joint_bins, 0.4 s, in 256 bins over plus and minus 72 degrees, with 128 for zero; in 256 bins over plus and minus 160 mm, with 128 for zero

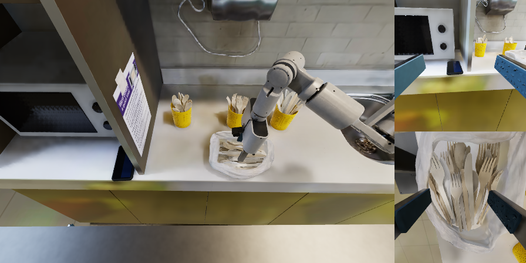R joints -24 80 32 -71 62 101 -33, 442 -165 95, 0 11 -99, 99 -11 -1, 79. L joints -29 -65 149 -107 145 76 -119, 159 280 135, 100 -9 1, -9 -100 0, 94. Torso joints 308. Base. Head 0 52. Camera 60 -1 681, 62 0 -78, -1 -100 0

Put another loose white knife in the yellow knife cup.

127 127 128 126 128 127 128 208 128 128 128 128 128 128 128 255 128 128 128 128 128 128
